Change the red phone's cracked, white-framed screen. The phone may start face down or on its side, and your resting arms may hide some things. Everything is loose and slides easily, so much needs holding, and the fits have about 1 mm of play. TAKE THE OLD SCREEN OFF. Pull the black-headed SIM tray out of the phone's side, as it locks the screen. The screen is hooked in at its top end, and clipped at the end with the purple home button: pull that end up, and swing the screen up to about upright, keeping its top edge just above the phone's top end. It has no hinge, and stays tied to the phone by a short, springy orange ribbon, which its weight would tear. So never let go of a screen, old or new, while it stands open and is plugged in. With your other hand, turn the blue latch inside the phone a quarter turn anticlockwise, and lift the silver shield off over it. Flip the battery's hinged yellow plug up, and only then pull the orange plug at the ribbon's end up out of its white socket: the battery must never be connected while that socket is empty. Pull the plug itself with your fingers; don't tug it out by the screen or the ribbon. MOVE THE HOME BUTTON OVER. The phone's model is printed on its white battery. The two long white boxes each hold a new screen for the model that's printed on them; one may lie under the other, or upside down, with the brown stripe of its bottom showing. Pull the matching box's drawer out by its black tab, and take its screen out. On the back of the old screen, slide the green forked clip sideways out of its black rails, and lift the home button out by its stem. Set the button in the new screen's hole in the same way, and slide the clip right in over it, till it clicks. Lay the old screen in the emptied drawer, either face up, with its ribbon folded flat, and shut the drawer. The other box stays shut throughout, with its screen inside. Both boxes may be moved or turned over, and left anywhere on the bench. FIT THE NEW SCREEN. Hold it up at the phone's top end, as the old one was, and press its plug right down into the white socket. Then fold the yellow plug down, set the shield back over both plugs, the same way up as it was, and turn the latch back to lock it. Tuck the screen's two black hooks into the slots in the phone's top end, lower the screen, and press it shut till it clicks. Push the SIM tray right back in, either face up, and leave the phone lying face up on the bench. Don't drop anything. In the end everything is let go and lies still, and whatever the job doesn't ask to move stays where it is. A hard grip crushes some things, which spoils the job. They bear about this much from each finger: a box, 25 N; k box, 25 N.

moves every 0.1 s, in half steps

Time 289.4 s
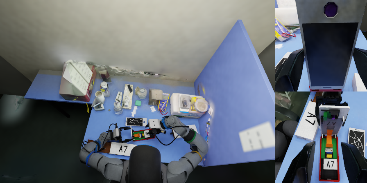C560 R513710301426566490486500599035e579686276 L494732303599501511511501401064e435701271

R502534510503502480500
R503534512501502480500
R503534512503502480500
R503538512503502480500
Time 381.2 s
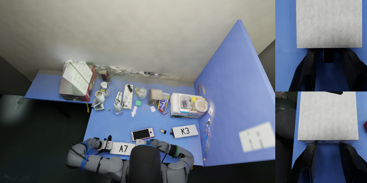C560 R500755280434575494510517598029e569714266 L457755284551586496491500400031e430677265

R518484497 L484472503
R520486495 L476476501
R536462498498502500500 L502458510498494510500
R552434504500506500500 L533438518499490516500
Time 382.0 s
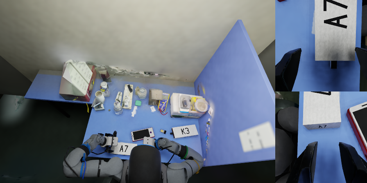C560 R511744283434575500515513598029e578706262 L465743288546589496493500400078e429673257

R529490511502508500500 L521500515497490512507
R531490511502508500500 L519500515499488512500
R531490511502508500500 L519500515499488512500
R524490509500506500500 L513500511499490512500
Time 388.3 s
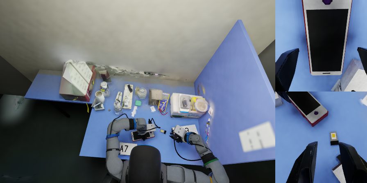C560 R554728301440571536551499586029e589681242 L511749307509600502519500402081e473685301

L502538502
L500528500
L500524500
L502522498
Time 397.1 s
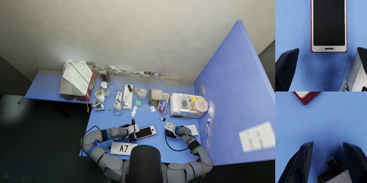C560 R554753309460589521544499590041e585696259 L497745306552584515527500404081e438688283

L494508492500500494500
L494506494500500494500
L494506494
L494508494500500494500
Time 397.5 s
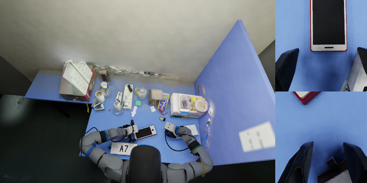C560 R554753309460589521544499590041e585696259 L497746306555582515526500404081e437688281

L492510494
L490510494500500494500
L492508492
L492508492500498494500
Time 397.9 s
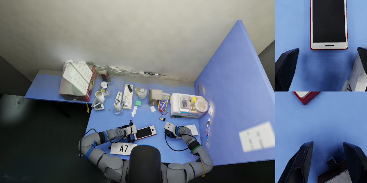C560 R554753309460589521544499590041e585696259 L496747306557581516526500403081e436688280

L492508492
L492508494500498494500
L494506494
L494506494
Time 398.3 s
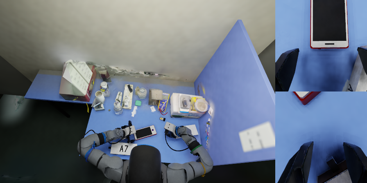C560 R554753309460589521544499590041e585696259 L495748306559579517527501404081e435688278

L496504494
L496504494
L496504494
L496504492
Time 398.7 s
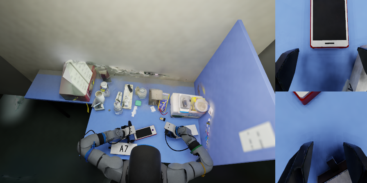C560 R554753309460589521544499590041e585696259 L494748305559579517527500404081e435688278

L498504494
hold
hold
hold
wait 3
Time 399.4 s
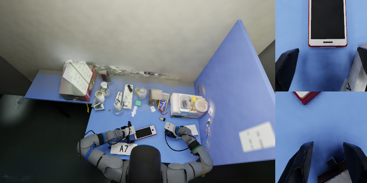C560 R554753309460589521544499590041e585696259 L494748305559579516527499404081e435688278

R498496510500516500521
R495490518500532502521
R493486524500542502512
R493482524500544502500
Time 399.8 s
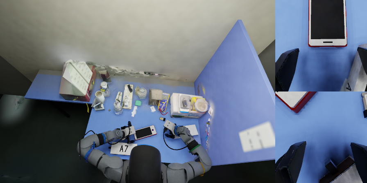C560 R553752312464589527558499581061e584698260 L494748305559579516527499404081e435688278

R495486524500546502500
R497486524500546502500
R497488522500546502500
R499488522498546502500
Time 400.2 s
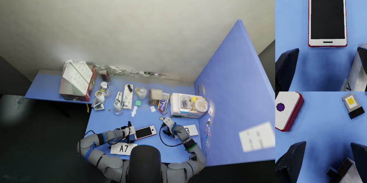C560 R552750316472589536578499563061e580704263 L494748305559579516527499404081e435688278

R499490522500546502500
R501492522500546500500
R503494520500544500500
R505498520498544500500
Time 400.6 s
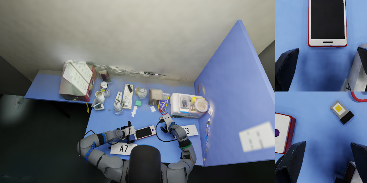C560 R550749321481588543591500541061e571711266 L494748305559579516527499404081e435688278

R505500520498544500500
R501504518498544500500
R494502510498526502500
R490502510498524504500
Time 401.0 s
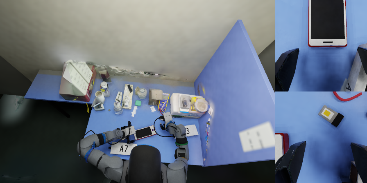C560 R551749324493589546598499518061e564715269 L494748305559579516527499404081e435688278

R495502514500526502500
R489504513500524504500
R495504512500524500500
R495504512500522500500
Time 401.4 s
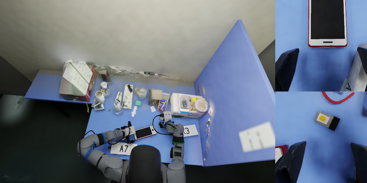C560 R550750326499589546600500503061e559717271 L494748305559579516527499404081e435688278

R493504512500522500500e490502504
R499504512502518498500e506498502
R488502511502514502500
R480506507500512502500
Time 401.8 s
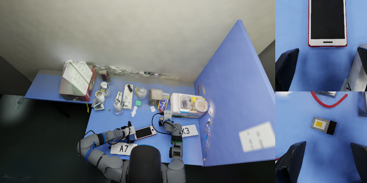C560 R550751329506588547599499490061e557717271 L494748305559579516527499404081e435688278

R486506507500512502500
R488504509500510502500e500498504
R492500510502510500500e504496504
R486502509502508500500
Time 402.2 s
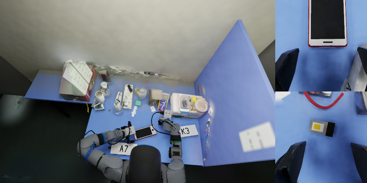C560 R551752330510588546598499481061e556717272 L494748305559579516527499404081e435688278

R482500507
R484500507500504502500
R488500507500506500500
R488502509500508500500
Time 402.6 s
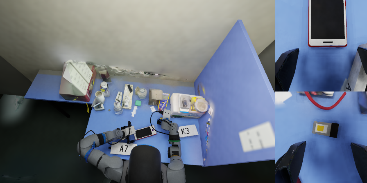C560 R549753330510589545597501476061e555717272 L494748305559579516527499404081e435688278

R492502508502510500500
R492502510502510498500
R492502510502512498500
R492502508502510498500
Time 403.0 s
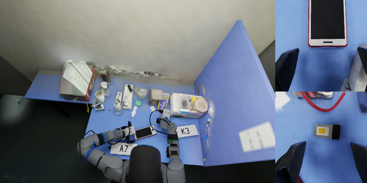C560 R549754332514589544595501469061e553717273 L494748305559579516527499404081e435688278

R492500506
R494496504
R494496502
R492496504
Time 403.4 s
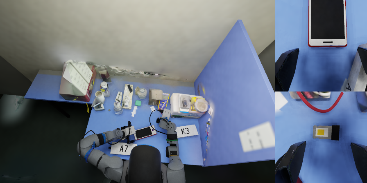C560 R549754332515589544594501466061e553718273 L494748305559579516527499404081e435688278

R490496504
R492496502
R494498500
hold
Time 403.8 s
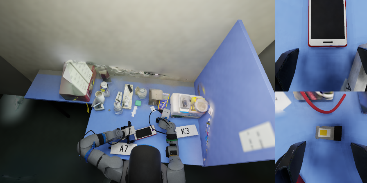C560 R548753332515588545594501467061e552718273 L494748305559579516527499404081e435688278

hold
hold
hold
R502506502500500500494
R502510506500500500494
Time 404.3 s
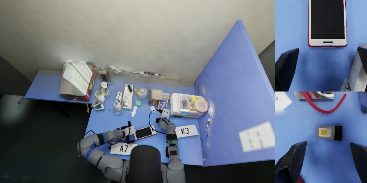C560 R548754332515588545595500468058e552717273 L494748305559579516527499404081e435688278

R506514506
R508514506
R508512506
R508510506
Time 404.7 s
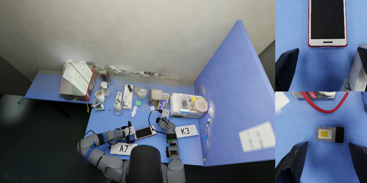C560 R548756333515588544595500468056e553717273 L494748305559579516527499404081e435688278

R508508506
R508506506
R508506506
R508506506
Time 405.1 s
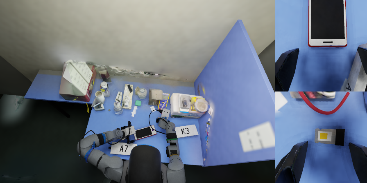C560 R548757334515588544595500468056e553717274 L494748305559579516527499404081e435688278

R508506506
R506506506
R508506506
R508506504
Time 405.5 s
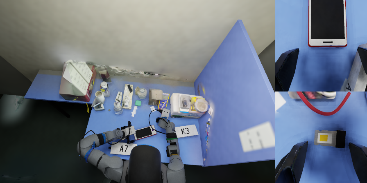C560 R549759334515588544595500468056e553716274 L494748305559579516527499404081e435688278

R508506506
R508506506
R508508506
R508504504
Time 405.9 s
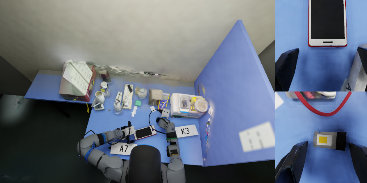C560 R549760335515588544595501468056e554716275 L494748305559579516527499404081e435688278

R506502504
R506500502
R506500500
R506500500
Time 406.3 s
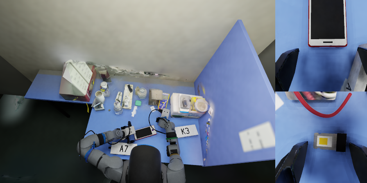C560 R549760335515588544595500467056e554716275 L494748305559579516527499404081e435688278

R506500500
R504502500
R504502500
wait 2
R502500500498500500482
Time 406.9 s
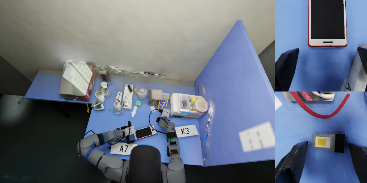C560 R550760335516588544594500467052e554716275 L494748305559579516527499404081e435688278

R502500500498500500482
R498500498498500502489
R498500498500500502495
R498500500500500502495
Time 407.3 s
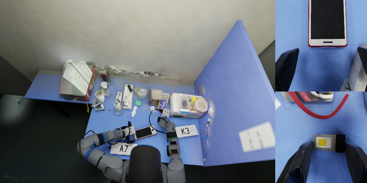C560 R550760335515588544594500467043e554716275 L494748305559579516527499404081e435688278

R498500500500500502495
R500500500500500500505
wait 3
R500500490
R499500482
R497500476500496500500
R495500478
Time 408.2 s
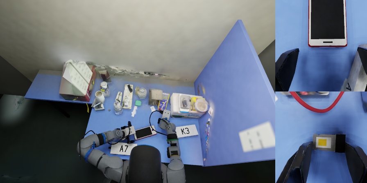C560 R550760333516588544595500468043e554717272 L494748305559579516527499404081e435688278

R495500480
R497500482
R497500484500498502500
R495500484
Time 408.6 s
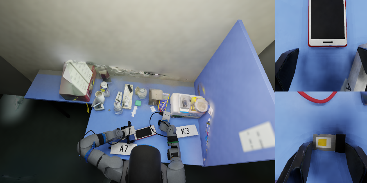C560 R550760330515588545595500469043e555719270 L494748305559579516527499404081e435688278

R493500486500496502500
R495500486
R496500490
R498498490
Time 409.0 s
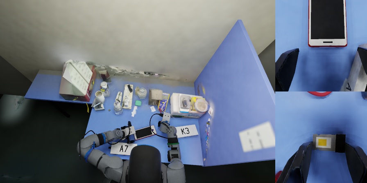C560 R550760328514588545595500470043e555720268 L494748305559579516527499404081e435688278

R498500490
R498500490
R496500492
R496500492498498502500
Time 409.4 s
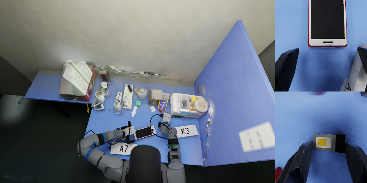C560 R550760327515588545595499470043e555721267 L494748305559579516527499404081e435688278

R496500490
R495500488
R498500490
R496500490500498502500
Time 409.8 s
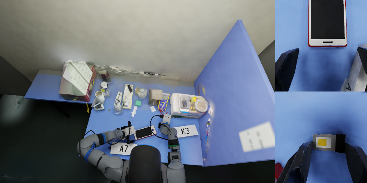C560 R550760325514589544596499471043e555721266 L494748305559579516527499404081e435688278

R496500490
R496500490
R498500494
hold
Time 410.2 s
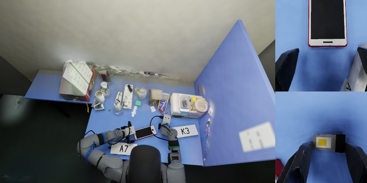C560 R550760324513589545596500472043e555721265 L494748305559579516527499404081e435688278

hold
hold
hold
R498500500500500500509
hold
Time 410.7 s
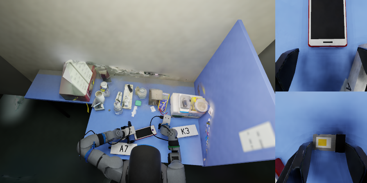C560 R550760324513589544596500472043e555722265 L494748305559579516527499404081e435688278

hold
hold
hold
R498500500500500500514
R498500500500500500513
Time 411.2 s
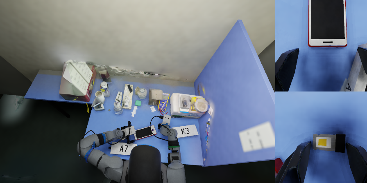C560 R550760324513589544596500472051e555722265 L494748305559579516527499404081e435688278

R500500500500500500508
hold
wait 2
R500478500500492500500
R502454500500484500500
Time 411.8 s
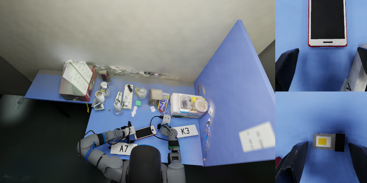C560 R550758324513589544596499474055e556721265 L494748305559579516527499404081e435688278

R502458500502470500492
R504474500502462500492
R506490500500456500495
R498494500498452502500e562464505
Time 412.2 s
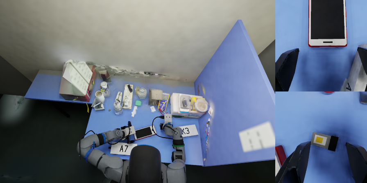C560 R551753324502588547600500496048e562718266 L494748305559579516527499404081e435688278

R502496500498454500500e564456505
R504500498498456498500
R498500498498456500500
R504496502500456498500
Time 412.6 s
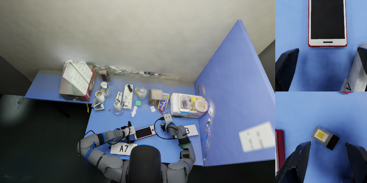C560 R551753322489589544597500523048e572710267 L494748305559579516527499404081e435688278

R506494504502456498500
R510496504502458498500
R510498504502458498500
R510498504502458498500
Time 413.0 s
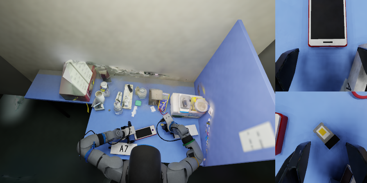C560 R552753322478589539588501548048e578702268 L494748305559579516527499404081e435688278

R512498505502458498494
R514498505502458498494
R516498507504458498500
R518498507504458498500
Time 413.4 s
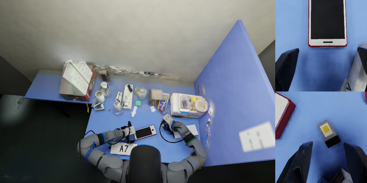C560 R552753321467589531572502570043e580697269 L494748305559579516527499404081e435688278

R520498507504458496500
R520496509504458496500
R522496507504458496500
R522494509504458496500
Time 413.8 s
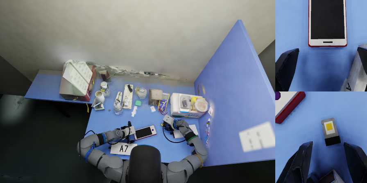C560 R553754320460589521551503586043e580694271 L494748305559579516527499404081e435688278

R522494509504458496500
R520496509504456496500
R516496507504472496500
R516494509504488496500
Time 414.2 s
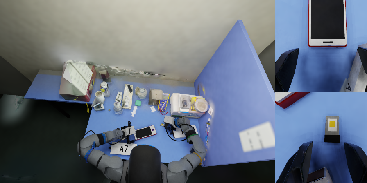C560 R555754320456589512530502595043e579694273 L494748305559579516527499404081e435688278

R514492509
R515492511504504498500
R511492512506504500500
R511490514506504500500
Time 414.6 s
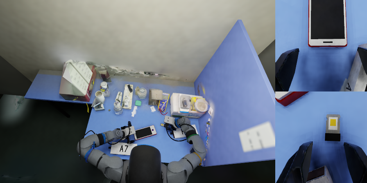C560 R555754320456589512529502596043e579694273 L494748305559579516527499404081e435688278

R509492512
R508496506
R504496504
hold
